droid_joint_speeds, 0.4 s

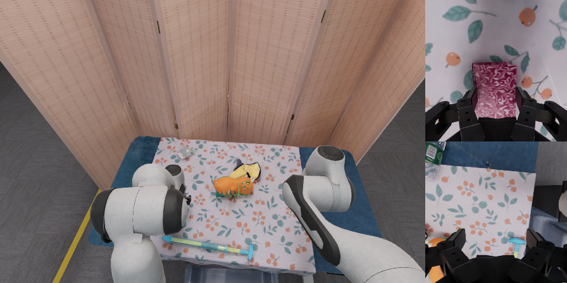R joints 0 -40 0 -153 0 113 46, 331 -254 301, -2 0 -100, -100 3 2, 85. L joints -9 15 10 -146 4 160 128, 451 268 34, -1 7 -100, -7 100 7, 52. Camera -67 51 1134, 66 4 -75, 3 -100 -2

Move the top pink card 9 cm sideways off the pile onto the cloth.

[0.00, 0.00, 0.00, 0.00, 0.00, 0.00, 0.00, 0.00, 0.32, -0.01, -0.06, 0.04, -0.21, -0.04, 0.46, 0.50]
